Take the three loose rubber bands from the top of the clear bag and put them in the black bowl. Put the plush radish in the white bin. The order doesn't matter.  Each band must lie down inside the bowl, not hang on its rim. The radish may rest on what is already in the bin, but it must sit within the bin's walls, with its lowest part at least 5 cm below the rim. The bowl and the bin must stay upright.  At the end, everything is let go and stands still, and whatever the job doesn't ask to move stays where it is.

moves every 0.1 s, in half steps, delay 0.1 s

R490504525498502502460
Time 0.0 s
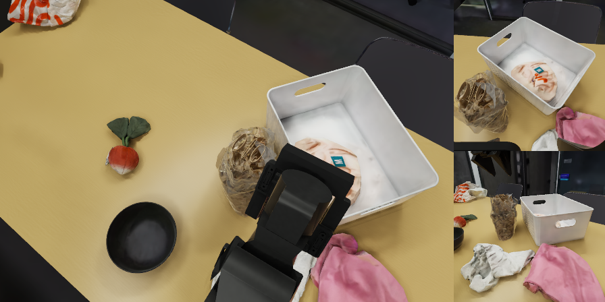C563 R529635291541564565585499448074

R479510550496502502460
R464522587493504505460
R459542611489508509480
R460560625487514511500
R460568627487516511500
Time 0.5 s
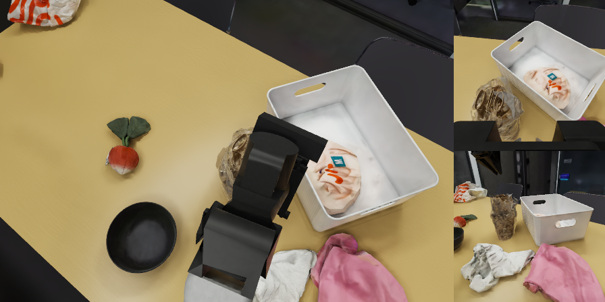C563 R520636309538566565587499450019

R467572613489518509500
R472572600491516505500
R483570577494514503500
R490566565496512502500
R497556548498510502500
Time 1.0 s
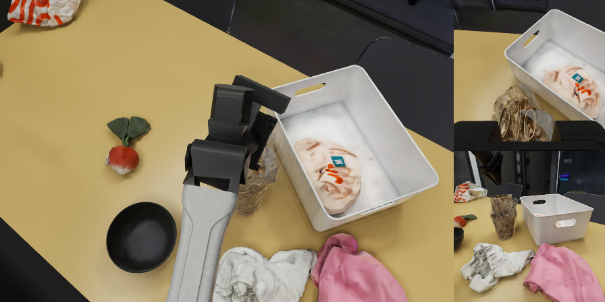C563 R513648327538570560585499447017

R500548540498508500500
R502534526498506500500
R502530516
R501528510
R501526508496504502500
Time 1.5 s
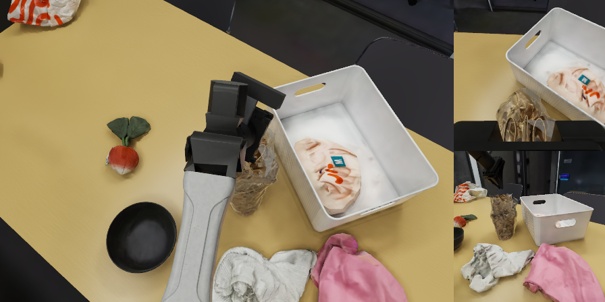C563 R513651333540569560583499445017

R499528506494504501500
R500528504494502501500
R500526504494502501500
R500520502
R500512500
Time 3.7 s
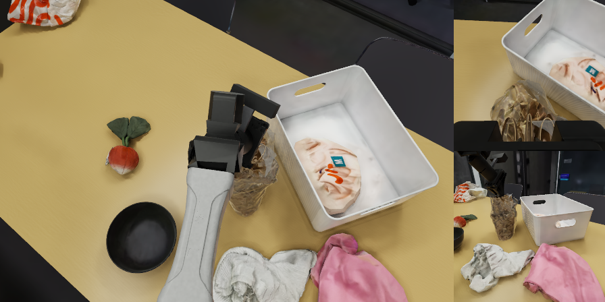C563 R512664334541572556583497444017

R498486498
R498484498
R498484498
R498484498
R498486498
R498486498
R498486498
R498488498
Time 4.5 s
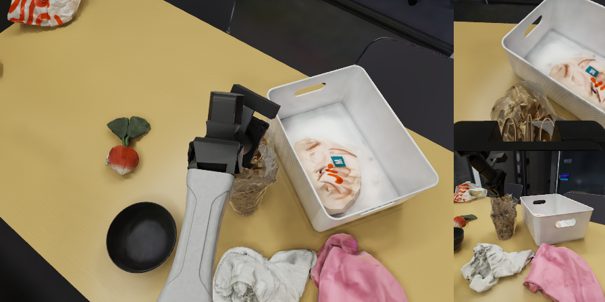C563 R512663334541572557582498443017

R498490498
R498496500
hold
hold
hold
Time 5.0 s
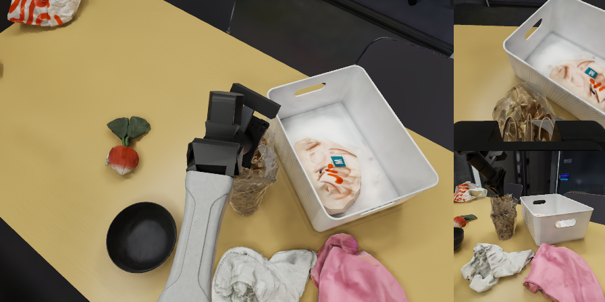C563 R512662334540571558582499443017

R500502500500500500483
R500502500500500500483
R500502500500500500495
hold
hold
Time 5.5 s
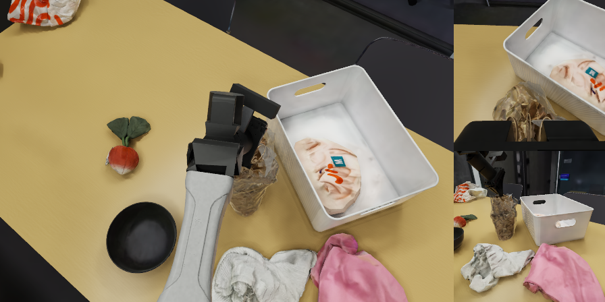C563 R512662334540571558583499444004

hold
R497474492500500498497
R492448483502498496497
R466418461504494496497
R443392442506490497497
R405402421504484496497
R384428409502480496497
R371482401494478497497
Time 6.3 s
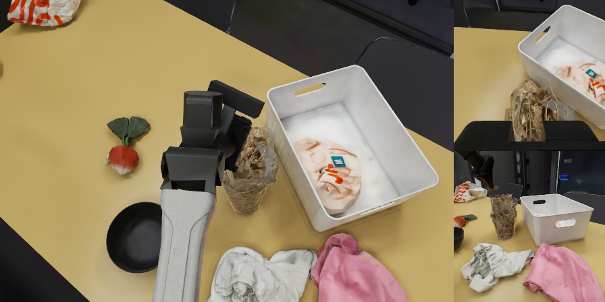C563 R500648326536568564587501450004

R371534401486480499497
R378570412482482498497
R383582421484482498497
R390590429488484497497
R397588440496484498497
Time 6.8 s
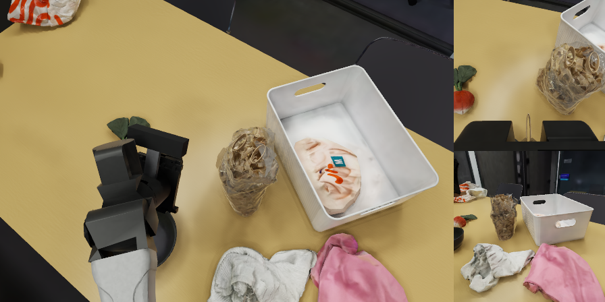C563 R468657305520573565596498472004

R410600455500486500497
R421610466504488500497
R437622482506490503497
R446628493508490503497
R459618508510492505497
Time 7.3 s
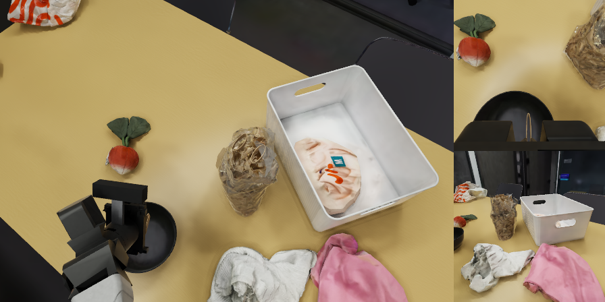C563 R453684292513577562599495486004

R464606519514492505497
R471588527514494505497
R475582526512494505497
R479562526510494503497
R482550524508494503497
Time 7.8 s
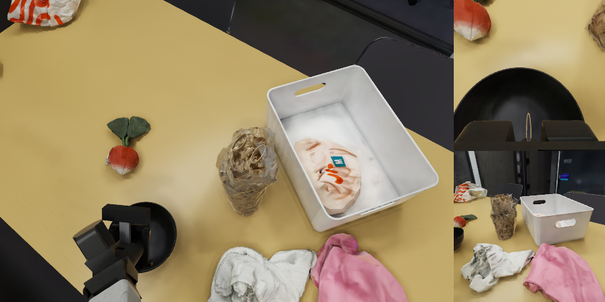C563 R450704291509576565599497489004

R484528521506494501497
R489514515504494500497
R491508509
R495510506
R498512502496496496497
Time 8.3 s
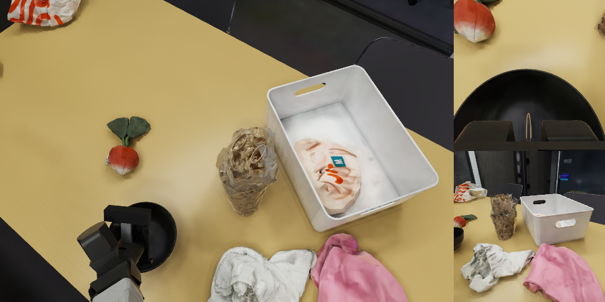C563 R448706293507573568599501490004

R500514498497496494497
R500512498496496496497
R500506498
hold
hold
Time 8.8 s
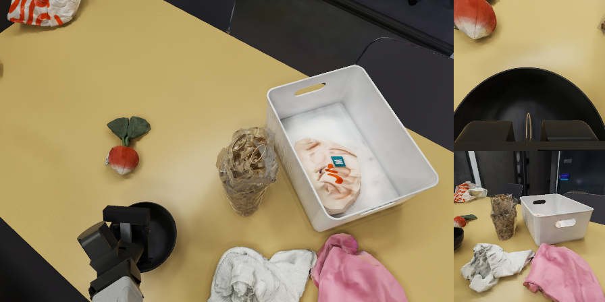C563 R448707293506574567600499492004

hold
R500502500500502500531
R500502500500502500531
R500502500500502500527
R500500500500502500505
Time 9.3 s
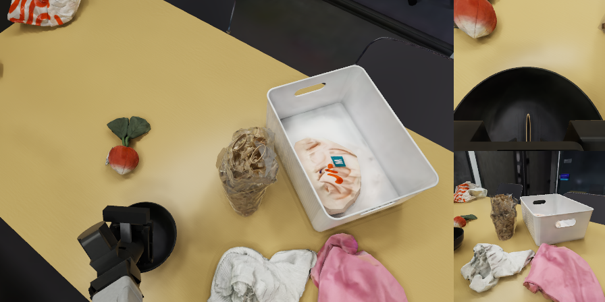C563 R448707293507574567600498492034

hold
hold
hold
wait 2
R502470502
R504444502500506500500
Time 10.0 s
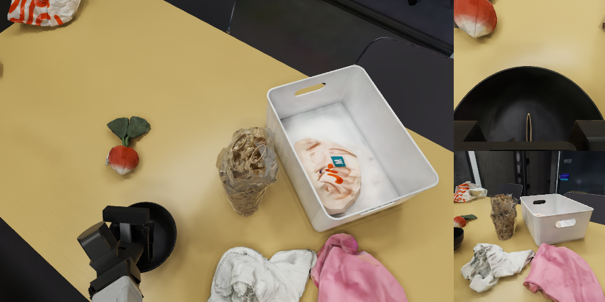C563 R448708293507574566600498492035

R505400507502508500500
R507360513506512503500
R521332516508516501500
R537330512504520498500
R561342510498522496500
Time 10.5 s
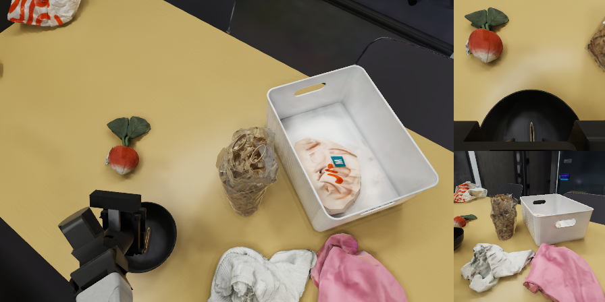C563 R446683298509571569599501486035

R581354512493526493500
R603370518493526493500
R610384527491526493500
R623416536489526491500
R626438544485522491500
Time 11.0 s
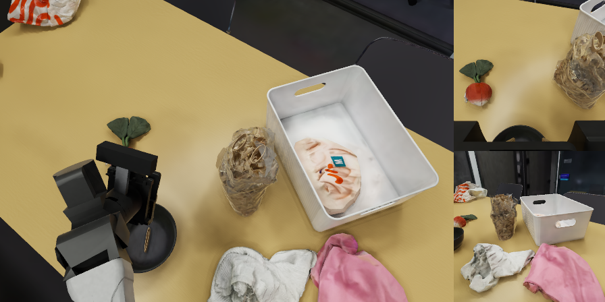C563 R462655307521569570595504468035

R628456550487520493500
R627464558488516495500
R623476564492514497500
R616484569494512499500
R598502570494508499500
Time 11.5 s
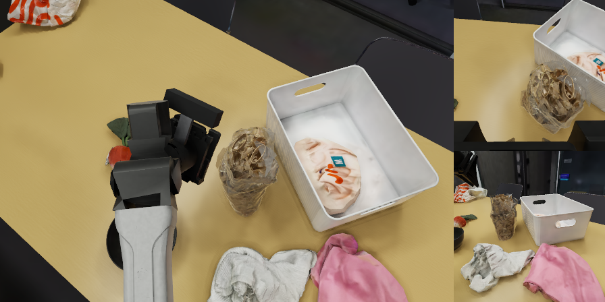C563 R489647322537570562586500449035

R584516566496504500500
R559532554496500500500
R544536548
R528526543
R518514540506496501500
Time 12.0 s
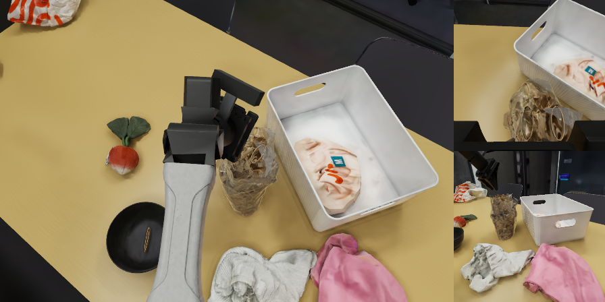C563 R505655335541573555582497443035

R511498527508496499500
R508490519508496499500
R507488513506496499500
R507490509
R506492505
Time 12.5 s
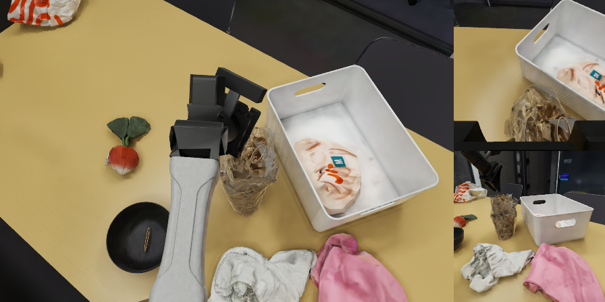C563 R505656337541571557582498443035

R506492505
R506494505
R506494503
R502496502
R500496502
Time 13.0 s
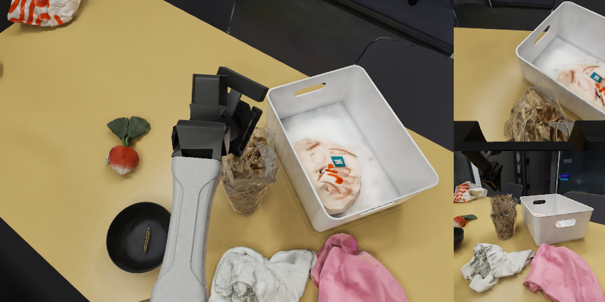C563 R506656338540571558583498445035

R498496500
R498496500
hold
R500496500
R500496500
R498496500
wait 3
R504506502
R510516505
R508524505
R508536503
R506542497
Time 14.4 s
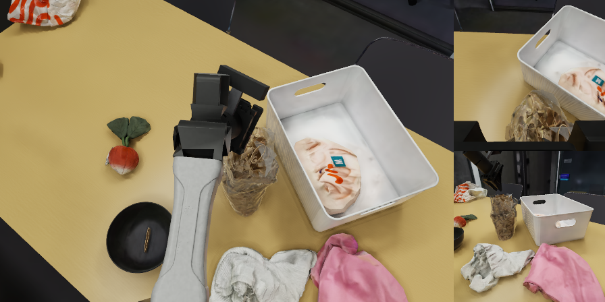C563 R507656339540570559583499445035

R505536494
R505522494
R505514494
R505504494
R505500492
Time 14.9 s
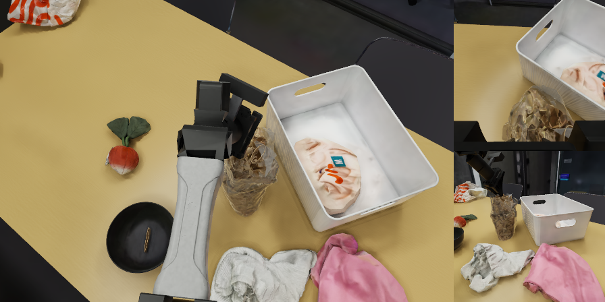C563 R507662340540571558583498445035

R503496490
R503498488
R503498486
R503498488
R503496492
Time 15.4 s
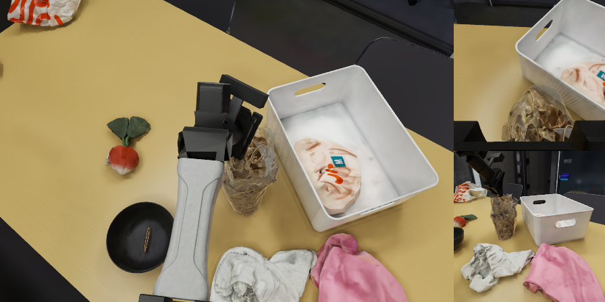C563 R507663339540571558583498445035

R500496498
hold
hold
hold
R500502500500500500473
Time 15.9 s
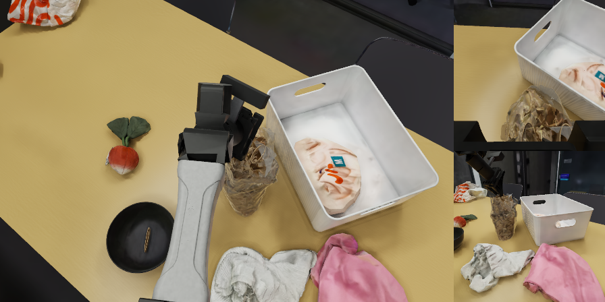C563 R507662339540571558583498445035

R500502500500500500473
R500502500500500500486
hold
hold
hold
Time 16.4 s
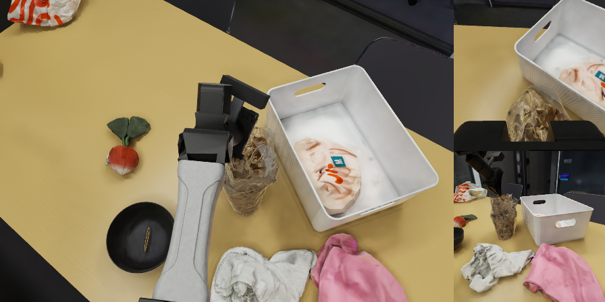C563 R507662339540571558583498445010

R495474491
R490446481502498498500
R464418460504494498500
R441394442506490497500
R401408420504484498500
R372432410502480498500
R360484404496478500500
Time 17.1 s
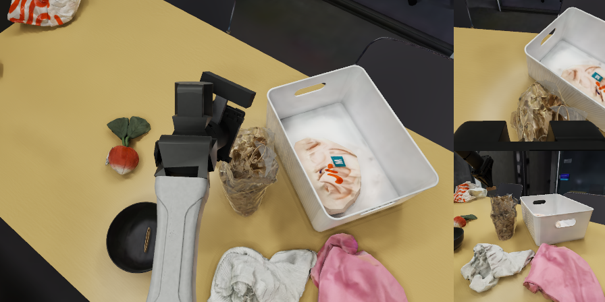C563 R494645329535567566588500453010

R360534406488480501500
R369570415484484500500
R374580426486486501500
R382586433490486501500
R387584443498486502500
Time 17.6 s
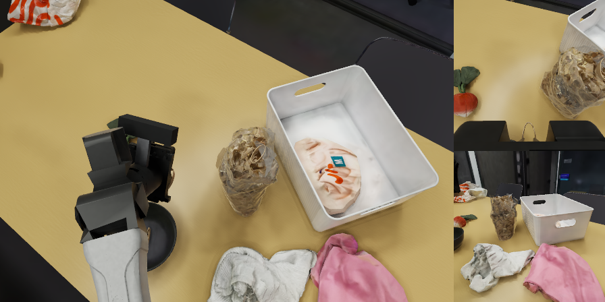C563 R464657310521573565596496473010

R400596456502488504500
R409610467506488505500
R425624481508490505500
R434630492507492507500
R449618505511494507500
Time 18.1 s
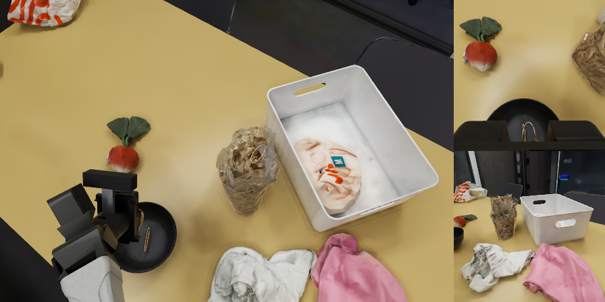C563 R448683296513577562599494487010

R456608518513496509500
R464598525513496507500
R471590525509498507500
R476570524509498507500
R476552522507498507500
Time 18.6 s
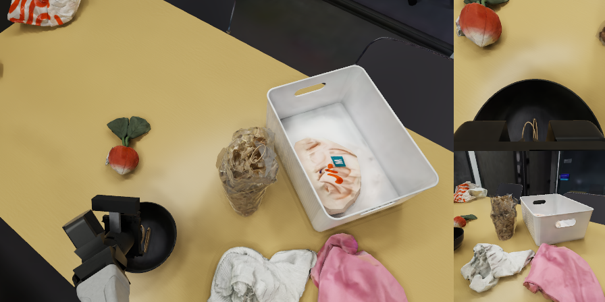C563 R445703296509576564599496490009

R480532518508498505500
R483518514
R487514509
R490514503
R494516499
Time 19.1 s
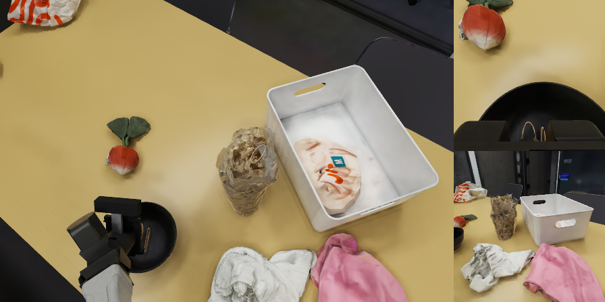C563 R443705299507573568600500490009

R496518496494498497500
R498516496494498497500
R498510498
hold
hold
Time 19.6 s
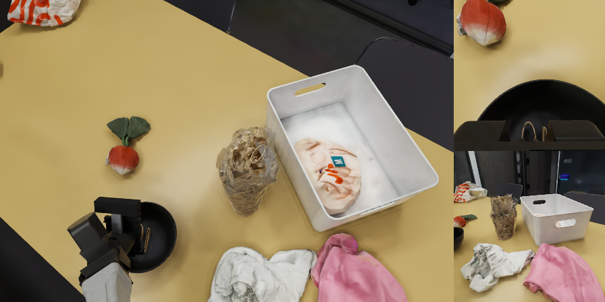C563 R442708298507574567600499491009

hold
hold
R500498500500500500528
R500498500500500500528
R500468502500502500518
R502440502502504500500
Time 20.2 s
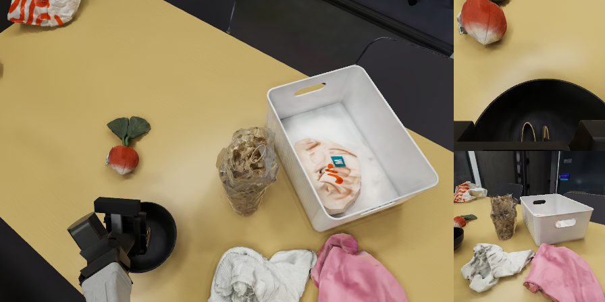C563 R442708298507575566600498491038

R506394505502510500500
R511356509506514503500
R531328511508520503500
R554324507506526499500
R586338504500530496500
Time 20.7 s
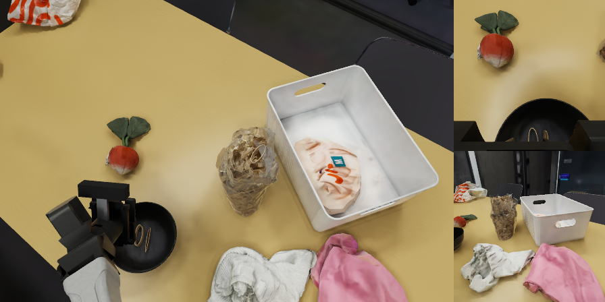C563 R441686301507573568599501489037

R608354504497532494500
R632376505495534491500
R644388506493534491500
R655410513493530491500
R659430519493528493500
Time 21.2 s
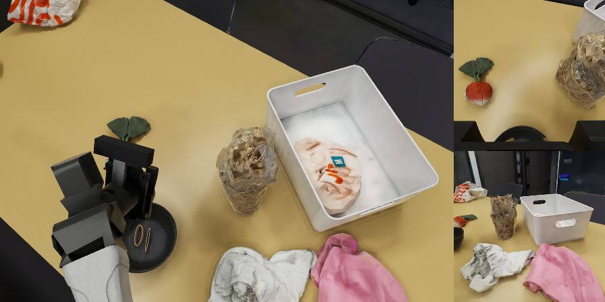C563 R461656309521570568595503468037

R658460527491524493500
R654474533488520495500
R647486542492518497500
R644486550496516498500
R626502552498512498500
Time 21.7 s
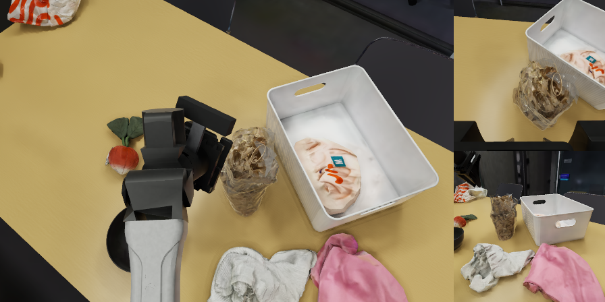C563 R498646319538571560585499447037

R609514555500510500500
R581528552
R563532552504502500500
R542526546506500499500
R530518541508500497500
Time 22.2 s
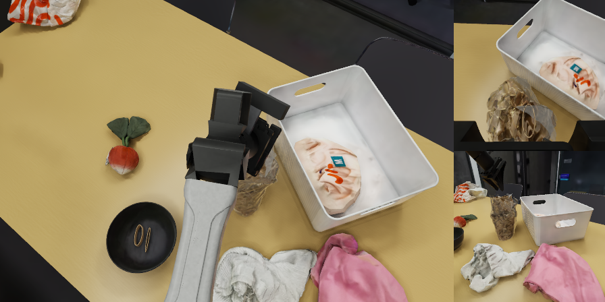C563 R514653326540574554582498443037

R519504530508500497500
R514500517508502499500
R513500509
R514500505
R512502503
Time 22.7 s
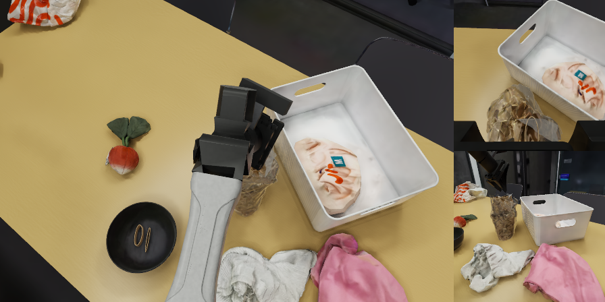C563 R515655330540572557582499443037

R512502503
R510504501
R506504501
R502504500
hold
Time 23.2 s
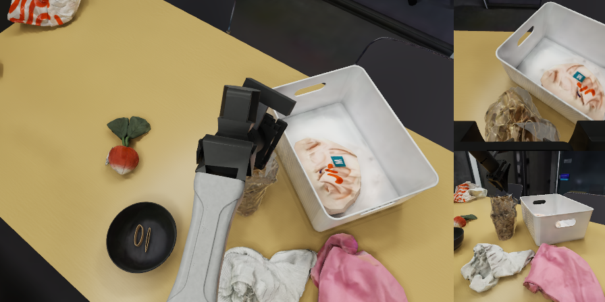C563 R517655331541571557582499442037

hold
R502510502
R505518507
R506528505
R506528505
R504524504
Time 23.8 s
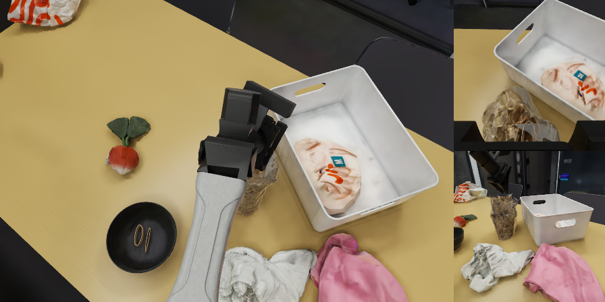C563 R517658331541572556582499442037

R502516504
R501504506
R500498504
R500490502
R500488500
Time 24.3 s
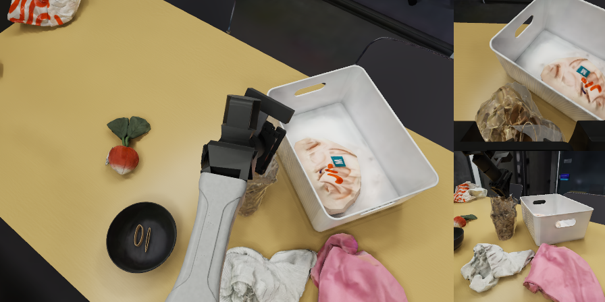C563 R518664332541572556581499442037

R498488498
R498488496
R498486496
R498486496
R498486496
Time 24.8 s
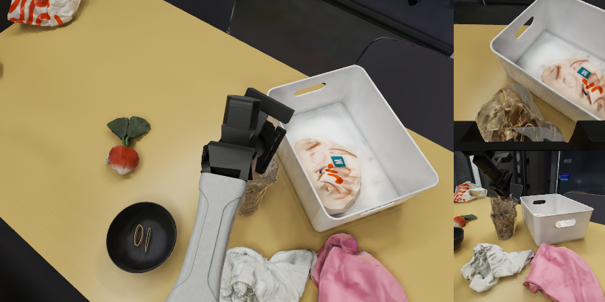C563 R518664332541572556581499442037

R498488496
R498488496
R500492498
hold
hold
hold
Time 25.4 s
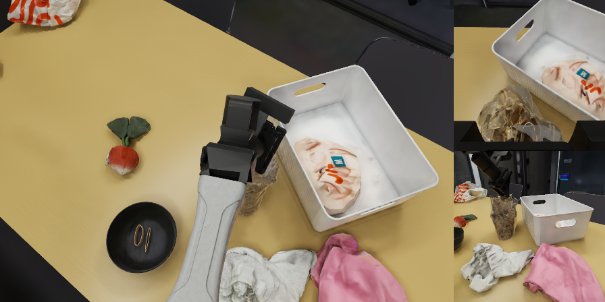C563 R517662332541571557582500442037

R500502500498500500472
R500502500498500500472
R500500500498500500485
hold
hold
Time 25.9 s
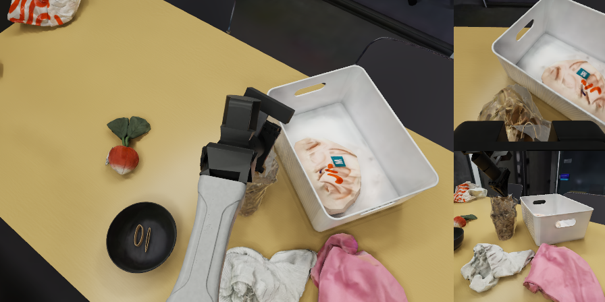C563 R517662331541571557582499442011

hold
R497474494502498498500
R491448487
R467422469504494496500
R440402452507490495500
